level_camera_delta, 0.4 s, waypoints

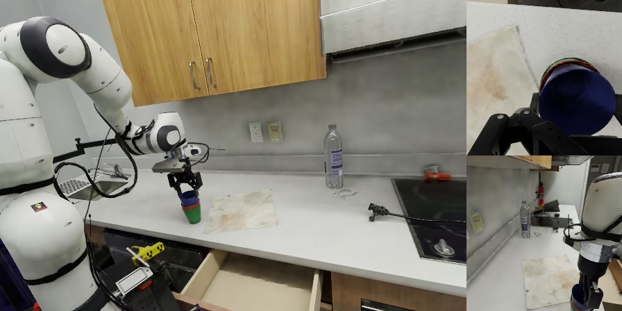R -260 420 852, -1 100 -1, -93 -1 36, 78. Camera 542, -5 31 95, 99 17 0

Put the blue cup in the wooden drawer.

R505439486501498499460
